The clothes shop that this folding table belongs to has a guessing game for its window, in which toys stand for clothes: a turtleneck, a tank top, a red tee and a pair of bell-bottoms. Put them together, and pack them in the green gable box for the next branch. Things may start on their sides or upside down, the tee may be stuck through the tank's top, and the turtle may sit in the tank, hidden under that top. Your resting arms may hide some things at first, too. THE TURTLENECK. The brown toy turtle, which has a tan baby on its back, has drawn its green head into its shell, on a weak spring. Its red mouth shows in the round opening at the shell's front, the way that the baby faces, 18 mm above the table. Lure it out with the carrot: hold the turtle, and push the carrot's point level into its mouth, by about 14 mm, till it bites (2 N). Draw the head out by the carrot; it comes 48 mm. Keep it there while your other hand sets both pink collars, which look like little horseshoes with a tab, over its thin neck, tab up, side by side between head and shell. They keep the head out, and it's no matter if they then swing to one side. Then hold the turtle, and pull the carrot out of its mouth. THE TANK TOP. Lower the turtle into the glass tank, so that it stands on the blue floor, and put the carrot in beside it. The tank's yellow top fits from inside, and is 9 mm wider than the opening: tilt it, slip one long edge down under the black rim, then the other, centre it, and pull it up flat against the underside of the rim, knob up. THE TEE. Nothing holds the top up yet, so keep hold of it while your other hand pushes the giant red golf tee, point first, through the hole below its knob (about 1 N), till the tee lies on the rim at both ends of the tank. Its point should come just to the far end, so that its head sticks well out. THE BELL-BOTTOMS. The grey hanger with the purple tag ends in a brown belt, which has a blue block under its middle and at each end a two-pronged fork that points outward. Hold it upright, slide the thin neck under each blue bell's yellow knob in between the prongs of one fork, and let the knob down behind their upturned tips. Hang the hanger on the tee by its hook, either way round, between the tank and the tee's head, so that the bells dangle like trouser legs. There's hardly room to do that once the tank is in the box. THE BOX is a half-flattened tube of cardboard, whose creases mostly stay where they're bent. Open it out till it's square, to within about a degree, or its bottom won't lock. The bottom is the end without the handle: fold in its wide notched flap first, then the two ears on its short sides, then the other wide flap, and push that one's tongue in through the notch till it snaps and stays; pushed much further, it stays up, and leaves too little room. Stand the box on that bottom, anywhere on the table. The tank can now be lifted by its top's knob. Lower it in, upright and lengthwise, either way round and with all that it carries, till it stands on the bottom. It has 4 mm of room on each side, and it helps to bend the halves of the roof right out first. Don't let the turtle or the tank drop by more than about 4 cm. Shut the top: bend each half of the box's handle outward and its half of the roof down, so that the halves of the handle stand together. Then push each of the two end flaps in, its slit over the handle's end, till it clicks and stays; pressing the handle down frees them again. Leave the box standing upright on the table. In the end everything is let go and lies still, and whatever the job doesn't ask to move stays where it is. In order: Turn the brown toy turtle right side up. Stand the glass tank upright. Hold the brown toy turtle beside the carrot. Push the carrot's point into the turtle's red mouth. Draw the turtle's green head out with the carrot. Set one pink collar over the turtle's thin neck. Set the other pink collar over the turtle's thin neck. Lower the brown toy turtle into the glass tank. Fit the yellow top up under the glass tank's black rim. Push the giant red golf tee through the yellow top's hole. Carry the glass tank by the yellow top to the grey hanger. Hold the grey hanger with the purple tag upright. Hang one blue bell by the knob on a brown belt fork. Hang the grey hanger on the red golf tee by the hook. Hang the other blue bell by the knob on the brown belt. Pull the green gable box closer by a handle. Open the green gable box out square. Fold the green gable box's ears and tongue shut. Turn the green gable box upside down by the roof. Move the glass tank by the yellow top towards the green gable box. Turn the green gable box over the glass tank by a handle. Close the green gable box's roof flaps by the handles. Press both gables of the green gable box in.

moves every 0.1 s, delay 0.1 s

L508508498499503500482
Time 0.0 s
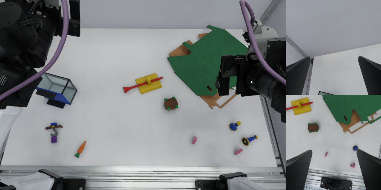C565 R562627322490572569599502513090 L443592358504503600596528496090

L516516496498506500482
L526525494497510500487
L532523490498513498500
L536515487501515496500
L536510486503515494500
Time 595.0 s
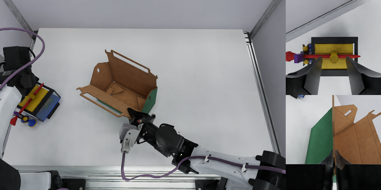C565 R485666312421510561535426557003 L387669336433567532544501590041

R498515495524501483497
R499516496524501483497
R500517497525501482497
R501517498524501482497
R501517498524501482497
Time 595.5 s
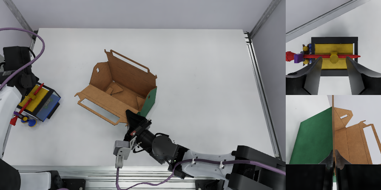C565 R484669311422505563522409534003 L387669336433567532544501590041

R502518499524502483497
R502517499524502483497
R502516498520502485497
R502514498516501487497
R503512498510501490521
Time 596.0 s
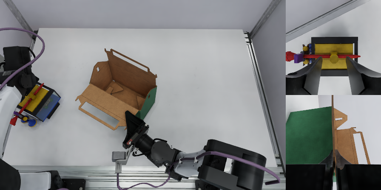C565 R483672311423499564507400507003 L387669336433567532544501590041

R503510498505501493521
R502509498502501495519
R501508498500500497500
R500509498
R500509498
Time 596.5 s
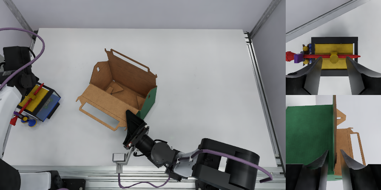C565 R484672311423499564503400501023 L387669336433567532544501590041

R500509498
R500509498
R500509498
R500509498
R500509498
R500509498
R500509498
R499508498
R499505498
R499502498
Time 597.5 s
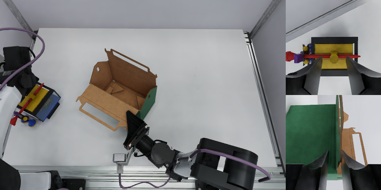C565 R484674311423501564501400502023 L387669336433567532544501590041

hold
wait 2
R506500493 L501508501
R513500487 L501515501
R521499481 L501522501
R525497479 L501529500
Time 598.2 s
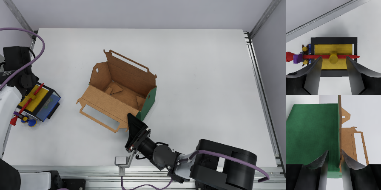C565 R487676306422501563500400502023 L387672336433567533544501590041

R529496480 L501530500
R529495481500503501500 L501527502
R528489482500503502500 L500519502
R526483484500503503500 L501512502
R522480488500503503500 L501508501
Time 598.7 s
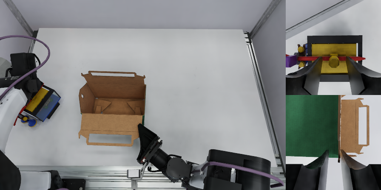C565 R498673298422500562501400501023 L386678336433567532544501590041

R518483491499503502500 L501507500
R512494495499503498500 L501508499
R510502496498502496500 L501508498
R509505496498502495500 L501508497
R509503496498502495500 L501508497
